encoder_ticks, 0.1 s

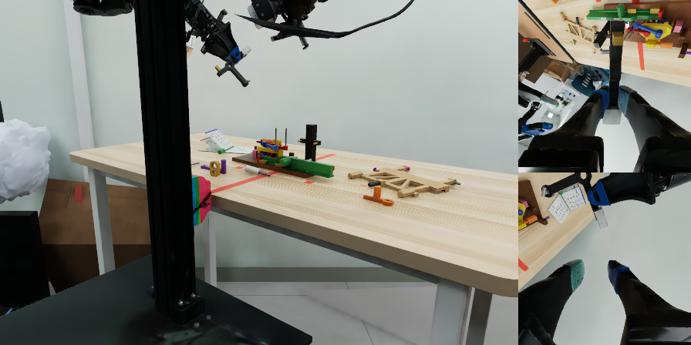R joints 56 60 -64 116 -40 21 24, 297 -12 334, 37 83 -41, -9 47 88, 25. L joints -59 -69 68 124 73 -26 -40, 277 77 276, 39 -56 -73, 35 82 -45, 10. Camera -400 -547 230, 75 61 -25, 63 -77 0
2690,2734,1325,3371,1593,2285,2317,25,1373,1260,2823,3456,2876,1752,1596,10

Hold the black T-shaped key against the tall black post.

2771,2667,1309,3276,1547,2286,2468,25,1331,1265,2814,3465,2926,1804,1558,0
